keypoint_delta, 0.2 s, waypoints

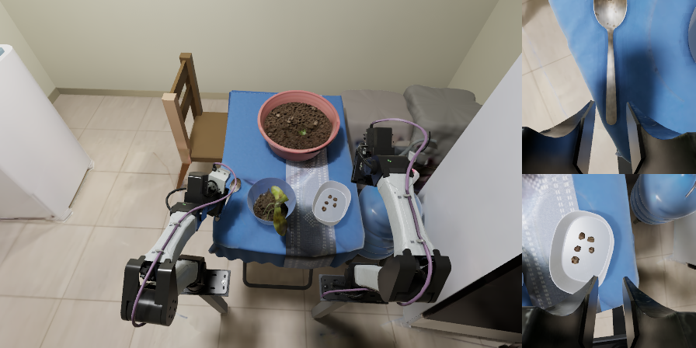R 310 785 457, 13 84 53, 98 -2 -21, 25. L -151 923 435, 29 75 60, 91 -1 -42, 33. Camera 988, 0 86 52, 100 0 0

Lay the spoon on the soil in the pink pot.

R499492499492498501501499501 L501503501493499504501499499
